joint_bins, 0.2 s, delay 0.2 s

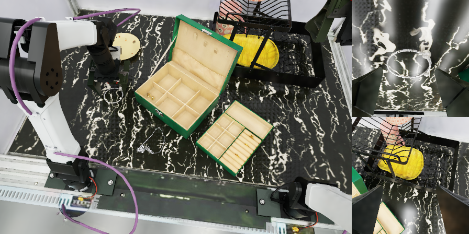R joints -2 62 75 -33 -14 -3, 337 -276 341, 92 21 -34, 21 -98 -3, 84. L joints -2 108 71 -50 0 -8, 310 291 19, 5 1 -100, 10 -99 -1, 82. Camera -121 8 679, 47 6 -88, 12 -99 0

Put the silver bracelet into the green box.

128 128 128 128 128 128 255 128 129 126 130 128 128 254
